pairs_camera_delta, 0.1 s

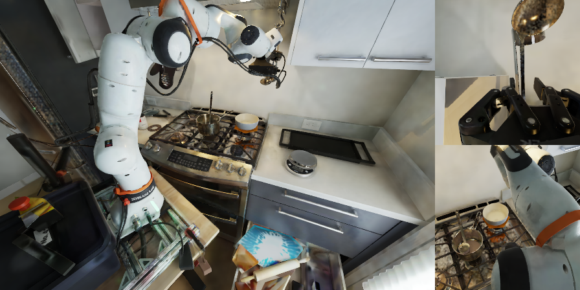R 311 -480 872, 55 -19 81, -82 -29 49, 38. Camera 648, -2 -81 -59

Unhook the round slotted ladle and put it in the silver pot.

position x=+9 y=-3 z=+7 rotation rx=+0.2 ry=+0.2 rz=+0.1 grip=+1
